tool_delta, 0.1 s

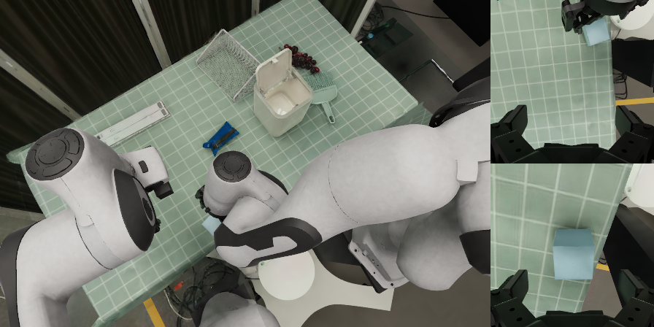R -85 860 86, -18 97 -19, 72 0 -69, 85. L -213 660 92, 2 100 -4, 46 -4 -89, 85. Camera 964, 0 96 27, 100 0 0

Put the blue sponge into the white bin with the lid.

R502501531500500500500
